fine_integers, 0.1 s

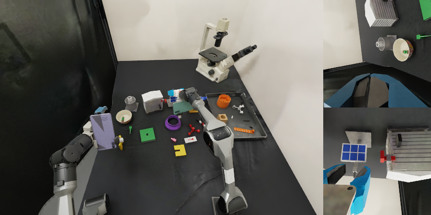R 661 -78 130, 72 17 -67, -22 98 1, 47. L 330 258 268, 87 -16 -47, -47 8 -88, 48. Camera -112 -6 858, 66 1 -75, 1 -100 -1
66111,-7836,13008,-2511,22958,1230,4684,33027,25783,26807,-14449,17213,-10394,4823

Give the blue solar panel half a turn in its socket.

66819,-7669,12722,-2534,22874,1189,4592,33056,25780,26829,-14455,17217,-10405,4876
